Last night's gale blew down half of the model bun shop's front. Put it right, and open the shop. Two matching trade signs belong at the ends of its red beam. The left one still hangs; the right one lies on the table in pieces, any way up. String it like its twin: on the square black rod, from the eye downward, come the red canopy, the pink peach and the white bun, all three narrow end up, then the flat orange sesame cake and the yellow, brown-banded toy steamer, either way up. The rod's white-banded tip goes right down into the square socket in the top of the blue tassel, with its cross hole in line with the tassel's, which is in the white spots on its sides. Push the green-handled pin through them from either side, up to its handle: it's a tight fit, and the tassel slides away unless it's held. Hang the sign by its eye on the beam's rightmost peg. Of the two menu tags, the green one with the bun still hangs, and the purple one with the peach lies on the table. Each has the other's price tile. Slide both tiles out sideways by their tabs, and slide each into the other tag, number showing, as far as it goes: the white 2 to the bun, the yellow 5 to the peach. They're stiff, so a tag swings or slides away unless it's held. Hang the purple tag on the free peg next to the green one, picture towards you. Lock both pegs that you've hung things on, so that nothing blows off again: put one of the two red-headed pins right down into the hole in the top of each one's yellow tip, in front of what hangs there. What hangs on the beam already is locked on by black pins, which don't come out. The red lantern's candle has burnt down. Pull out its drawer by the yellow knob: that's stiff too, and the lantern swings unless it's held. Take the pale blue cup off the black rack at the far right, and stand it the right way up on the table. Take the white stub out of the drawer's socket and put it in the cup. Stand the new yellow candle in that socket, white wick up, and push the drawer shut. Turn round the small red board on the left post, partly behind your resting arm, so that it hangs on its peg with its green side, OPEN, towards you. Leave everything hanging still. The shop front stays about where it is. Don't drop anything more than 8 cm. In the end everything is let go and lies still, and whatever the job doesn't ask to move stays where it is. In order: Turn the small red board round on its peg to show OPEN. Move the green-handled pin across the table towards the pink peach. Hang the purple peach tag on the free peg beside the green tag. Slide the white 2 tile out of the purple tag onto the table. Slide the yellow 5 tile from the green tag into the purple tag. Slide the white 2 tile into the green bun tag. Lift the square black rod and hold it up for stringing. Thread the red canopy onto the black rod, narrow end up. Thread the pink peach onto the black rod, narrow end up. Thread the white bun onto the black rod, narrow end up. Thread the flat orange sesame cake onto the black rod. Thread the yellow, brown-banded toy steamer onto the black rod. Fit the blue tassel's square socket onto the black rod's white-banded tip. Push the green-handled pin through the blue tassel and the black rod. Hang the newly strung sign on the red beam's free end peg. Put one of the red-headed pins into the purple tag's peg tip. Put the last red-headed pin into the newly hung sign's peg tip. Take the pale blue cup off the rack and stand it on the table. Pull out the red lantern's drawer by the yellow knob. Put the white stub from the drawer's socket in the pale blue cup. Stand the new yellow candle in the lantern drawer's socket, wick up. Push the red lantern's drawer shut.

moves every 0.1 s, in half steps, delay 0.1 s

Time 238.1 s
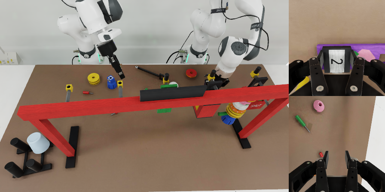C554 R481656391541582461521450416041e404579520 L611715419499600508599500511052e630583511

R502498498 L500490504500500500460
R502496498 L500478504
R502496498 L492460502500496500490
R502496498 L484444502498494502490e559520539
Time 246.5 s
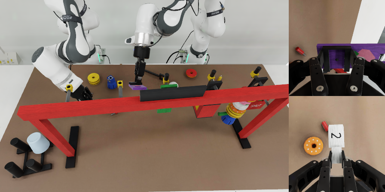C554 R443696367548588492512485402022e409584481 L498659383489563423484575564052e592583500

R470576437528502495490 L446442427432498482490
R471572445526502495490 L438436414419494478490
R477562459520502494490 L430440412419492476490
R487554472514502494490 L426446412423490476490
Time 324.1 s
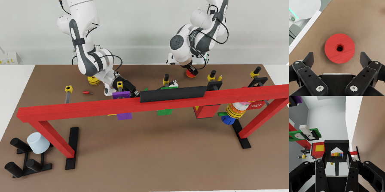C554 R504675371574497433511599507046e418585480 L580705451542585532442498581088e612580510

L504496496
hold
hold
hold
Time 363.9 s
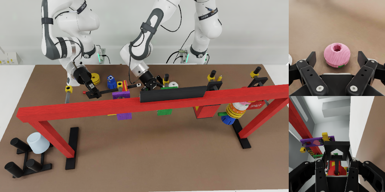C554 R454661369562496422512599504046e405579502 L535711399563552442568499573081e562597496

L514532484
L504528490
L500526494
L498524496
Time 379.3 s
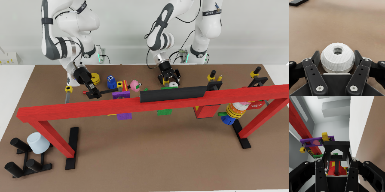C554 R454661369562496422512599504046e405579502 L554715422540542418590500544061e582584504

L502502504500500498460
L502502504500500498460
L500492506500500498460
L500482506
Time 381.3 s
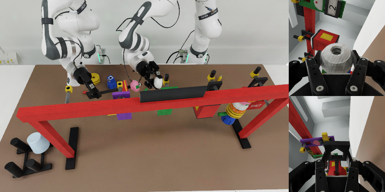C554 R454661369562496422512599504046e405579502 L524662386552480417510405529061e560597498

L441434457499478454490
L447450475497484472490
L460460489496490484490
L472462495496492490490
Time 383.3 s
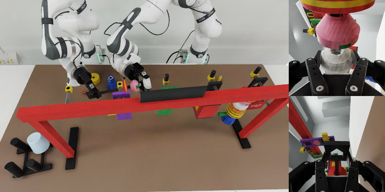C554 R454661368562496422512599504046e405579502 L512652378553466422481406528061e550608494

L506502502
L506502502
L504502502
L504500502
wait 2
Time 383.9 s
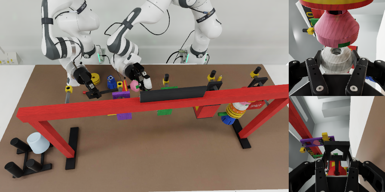C554 R454661368562496422512599504046e405579502 L513653378553467422481406527061e550607494

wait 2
L498504498
L498504498
L496504496
L492504494
L488502492500500498490
L482502490
L480504490
L476504489
L472504487
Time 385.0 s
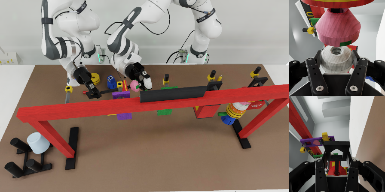C554 R454661368562496422512599504046e405579502 L513652378553467422481406527061e551607494

L470504487
L468506487
L468508487
L470510487
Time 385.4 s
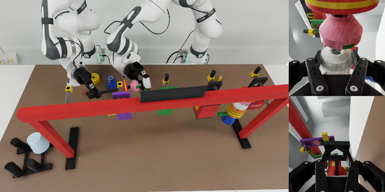C554 R454661369562496422512599504046e405579502 L511652378553468422482405527061e551607494

L470512487
L474512487
L476512487
L480510488
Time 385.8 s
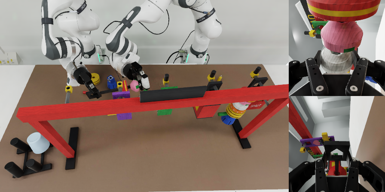C554 R454661369562496422512599504046e405579502 L510652378553467422482405527061e550607494

L480510488
L482510488
L482510488
L484510490
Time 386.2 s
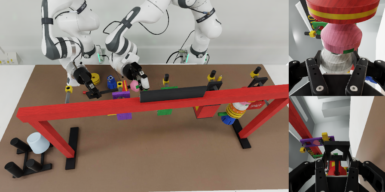C554 R454661369562496422512599504046e405579502 L509652378553467422481406527061e549609494

L488506490
L494502492
L500498496
L504496500
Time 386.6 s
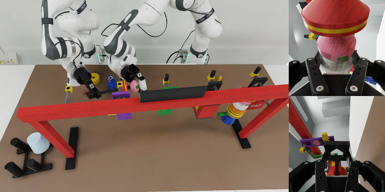C554 R454661369562496422512599504046e405579502 L507654376553466422480406527061e547611493

L506496502
L506496504
L506496504
L504496504
L504498504
L504498504
L504498504
L502498504
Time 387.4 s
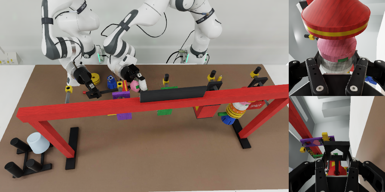C554 R454661369562496422512599504046e405579502 L507653376553466423480406528061e547611493

L492500500
L482502496
L466504493
L450504489
L446506487
L446510485
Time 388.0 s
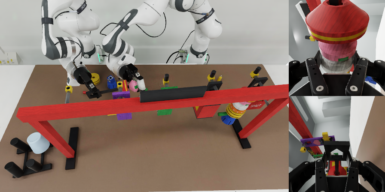C554 R454660369562495422512599504046e405579502 L505653376554467422480406526061e547612493

R498504498 L458510487
R498504498 L470510489
R498504498 L480508492
L486506492
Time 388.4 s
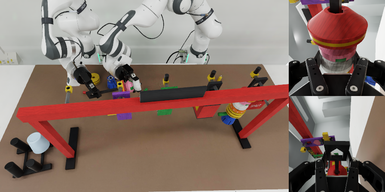C554 R454660369562495422512599503046e405579502 L500654375553467422481406526061e544615492

L486506494498500498518
L486506494498500498518
L488506496498500498518
L490504496498500500513
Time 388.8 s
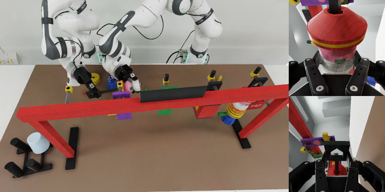C554 R454660369562495422512599504046e405579502 L499654375553467422480406527071e544616492

L492504502
L492504508
L485508524
L479512540
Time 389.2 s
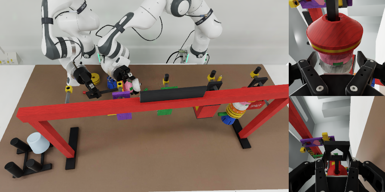C554 R454661369562496422512599504046e405579502 L498655375553467422480406527078e543618491

L465522555500504504500
L454530565502508506500
L447542559507520522500
L445554551513530536500
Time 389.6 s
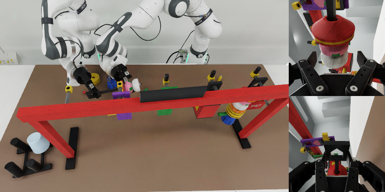C554 R454661369562496421512599504046e405579502 L492659381552469421482405526078e541620493

L441568535521544559510
L441576523530556573510
L448578519540558585509
L455578521548556591500
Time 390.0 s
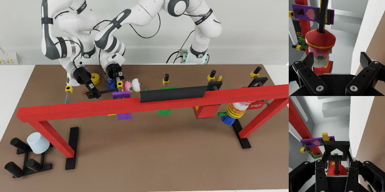C554 R454661369562496421512599504046e405579502 L478673385537492407517403516088e544616495

L461578527556550593500
L463580533560544595500
L463584539564536594500
L463588543568532592500
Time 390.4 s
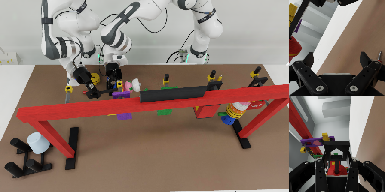C554 R454661369562496421512599504046e405579502 L468684384512524404555417486088e552607492

L459590547574524588500
L457590549578518586500
L459580549576512576500
L461570547572510566500
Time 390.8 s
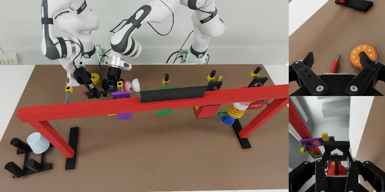C554 R454661369562496421512599504046e405579502 L459698386481556419578459454088e559603485

L467558543559506549500
L469548537545504537500
L473530533527502525500
L477514531516502514500
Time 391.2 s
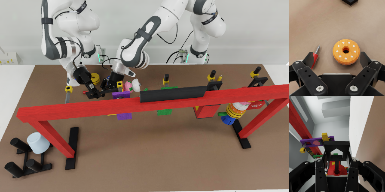C554 R454661369562496421512599504046e405579502 L456707388463570438583494444088e562606477

L481504532510500510500
L485498530508500508500
L489496528508500506500
L493498526508500506500
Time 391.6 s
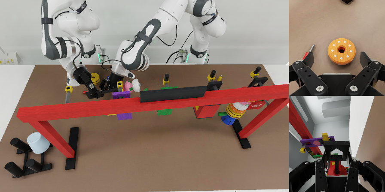C554 R454661368562496421512599504046e405579502 L454708389462570439583496444088e561607476

L497500522506500504500
L504500516
L508500510
L510500508
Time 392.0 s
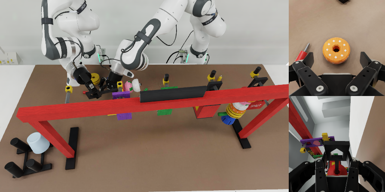C554 R454661368562496422512599504046e405579502 L452708391460570441583500444088e561607476

L510500506
L508496504
L506494504
L506492502
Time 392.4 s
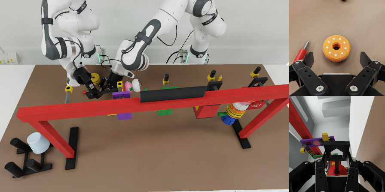C554 R454661368562496422512599504046e405579502 L453709392460571442583500444088e562607476

L504492502
L504494500
hold
hold
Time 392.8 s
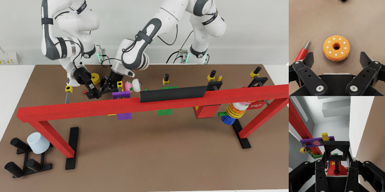C554 R454661368562496422512599504046e405579502 L453707392460571442583500444088e562606476

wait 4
L496506494
L492512490
L486524480
L479534471
L473546463
L463552457
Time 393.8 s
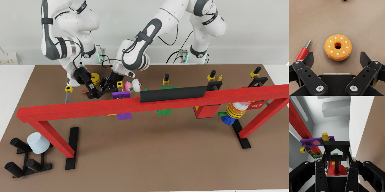C554 R454661368562496422512599504046e405579502 L454709391461571442583500445088e562607476

L461548457
L461542459
L463532465
L467524471
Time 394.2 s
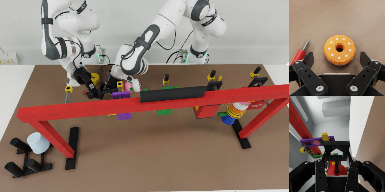C554 R454661368562496422512599504046e405579502 L452714388462572442584500445088e559611473

L471520477
L474518483
L478516485
L478516487
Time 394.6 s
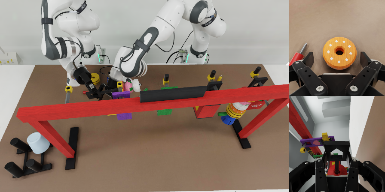C554 R454661368562496422512599504046e405579502 L451715386462571442584500445088e558613472

L478514487
L478512487
L478514487496504500460
L478514485496504500460
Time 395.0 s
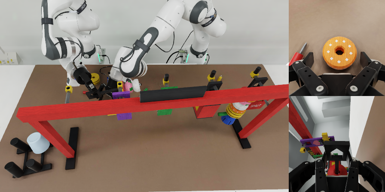C554 R454661368562496422512599504046e405579502 L451716386462572442584500445088e558614472

L480514488496504500460
L484510492498504500460
L490506496498504500460
L496506500500502500460
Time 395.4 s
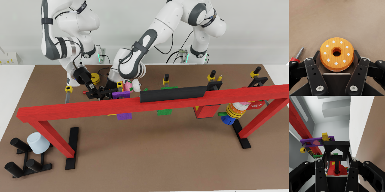C554 R454661368562496422512599504046e405579502 L449717384461571441583500445064e557616471

L500496504500502500460
L502486506
L504466510
L506446512
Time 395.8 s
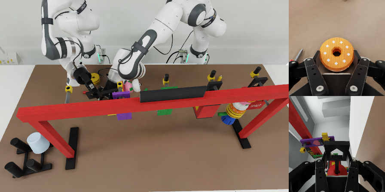C554 R454661368562496422512599504046e405579502 L448716384461570441583499444064e557616471

L513410528
L527382543
L548354567
L568342592
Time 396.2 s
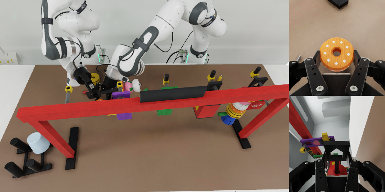C554 R454661368562496422512599504046e405579502 L445705386458569442582501442064e560610473

L589336608502496494490
L605338617502496492490
L623342611502496492490
L636348603502494494490
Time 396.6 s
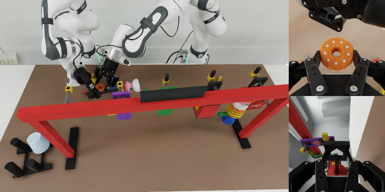C554 R454661368562496422512599504046e405579502 L449684397457569442581502442064e569598482

L650356588508488500490
L660364576512480508490
L665382558523464523490
L663396546533450537490
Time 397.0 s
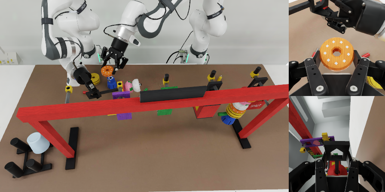C554 R454661368562496422512599504046e405579502 L464659407457570443585510448064e587585498

L655422532547434551490
L646440518554424563490
L638460503564414572490
L626472497568408578490
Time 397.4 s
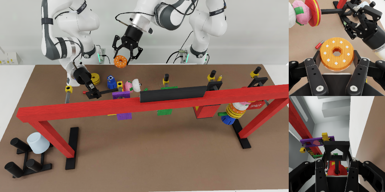C554 R454661368562496422512599504046e405579502 L479648407456571445589540479064e598581509

L618482487572406580490
L613490479572406580490
L609506465572408578490
L605520451572410576490
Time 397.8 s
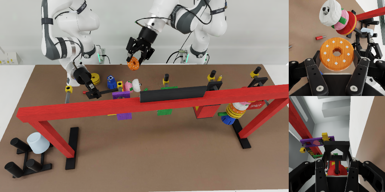C554 R454661368562496422512599504046e405579502 L494646400453573450564567537064e604580512

L598538436570414572490
L590550424568418568490e499502474
L560554427557432555490
L532556429547444543490
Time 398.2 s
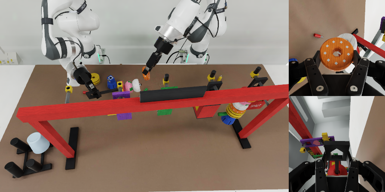C554 R454661368562496422512599504046e405579502 L508650388448572455516561578064e606580510

L499538444531462529490
L479524459520474518490
L473510477512484512490
L474500489508490510490
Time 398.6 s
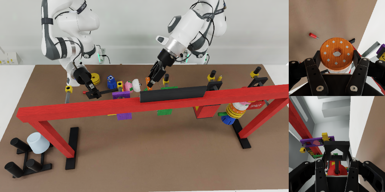C554 R454661368562496422512599504046e405579502 L509658379446572456494548587064e600581503

L486494500504492508490
L496492504504492508490
L502492506504492506490
L504494506504494506490
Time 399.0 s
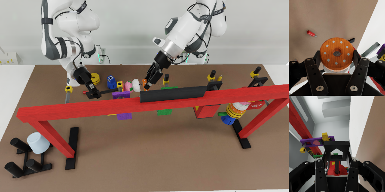C554 R454661368562496422512599504046e405579502 L506658378446572457493547588064e598581501

L504494506504494506490
L506494508502494506490
L506496508502494504490
L506496508
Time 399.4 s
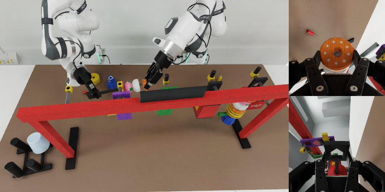C554 R454661368562496422512599504046e405579502 L506657378446571456490547588064e598581501

L506498508
L508500508
L508500508
L508500508
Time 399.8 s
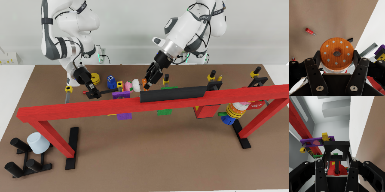C554 R454661368562496422512599504046e405579502 L506657378446571456488546588064e598581501

L506498508
L506496508
L504496506
L502498504
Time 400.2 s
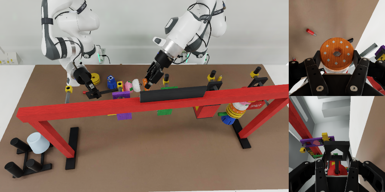C554 R454661368562496422512599504046e405579502 L507657379446571456488546588064e598581502

hold
hold
hold
hold
L496498498
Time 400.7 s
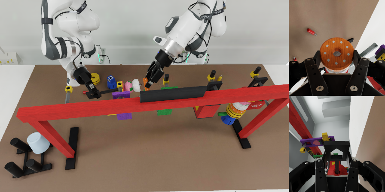C554 R454661368562496422512599504046e405579502 L507657379445571456489546588064e599581502

L494496500500500502490
L490494500
L486492500
L488492498
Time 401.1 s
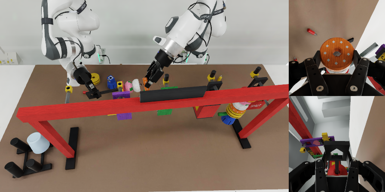C554 R454661368562496422512599504046e405579502 L507657380445571456489546588064e599581502

L490492496
L492494496
L492494494
L490494494
L488494494
